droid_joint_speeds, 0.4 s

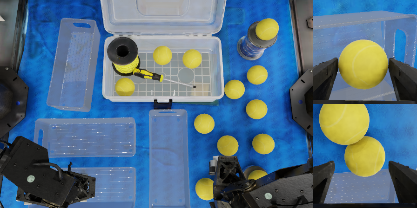R joints 34 13 21 0 49 -144, -220 -133 64, -7 11 -99, -100 3 7, 61. L joints -33 10 26 -20 69 66, -220 246 70, -13 37 -92, 2 93 37, 53. Camera -137 10 678, 20 0 -98, 1 -100 0

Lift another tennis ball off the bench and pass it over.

[0.01, 0.18, -0.06, 0.00, -0.12, 0.01, 0.00, -0.06, 0.12, 0.05, -0.05, -0.18, 0.02, 0.25]
